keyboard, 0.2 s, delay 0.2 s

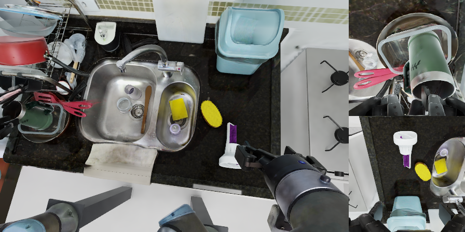R 179 460 38, 7 89 46, -99 0 16, 87. L -669 680 164, 23 80 56, -93 1 36, 36. Camera 887, -6 97 24, 100 6 0

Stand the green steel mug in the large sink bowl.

L> d1 f2 w4 x6
